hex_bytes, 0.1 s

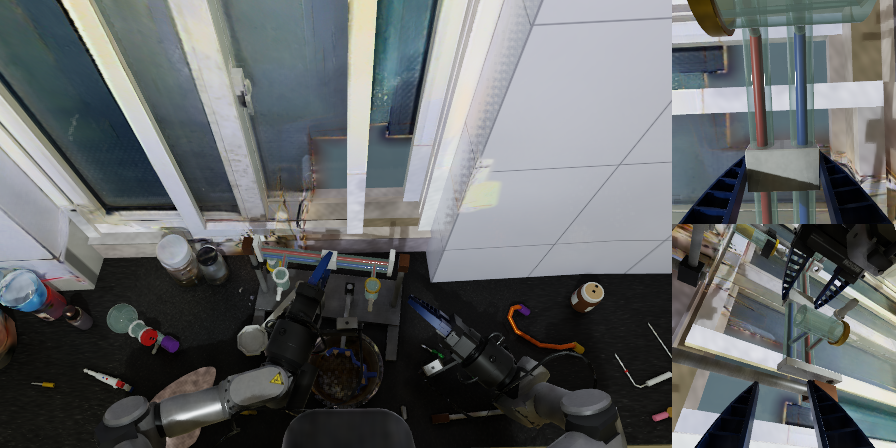R 150 1108 378, -78 -23 58, -13 -85 -51, 39. L -36 1057 448, 38 -1 93, 0 100 1, 52. Camera 1316, -1 89 45, 100 2 0

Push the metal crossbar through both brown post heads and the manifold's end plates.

8008008008008008009D0800800800800800800E30
